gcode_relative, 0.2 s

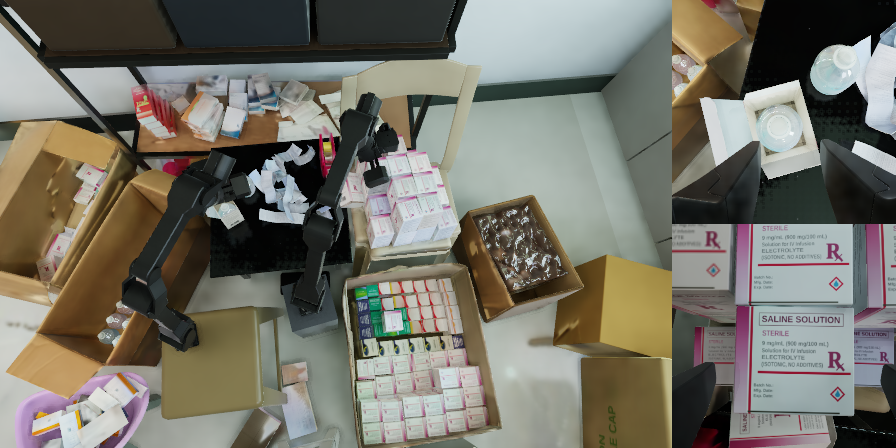R 297 -470 600, -8 -35 -93, -100 6 6, 79. L 315 -23 630, 41 5 -91, 8 -100 -2, 29. Camera -170 -222 1656, 30 -8 -95, -27 -96 0

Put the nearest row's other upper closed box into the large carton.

T1 G91 G1 X-1.3 Y-4.0 Z-9.9 A-0.1 B1.4 C0.1 S78.7
T2 G91 G1 X0.0 Y0.0 Z0.0 A0.0 B0.0 C0.0 S28.4
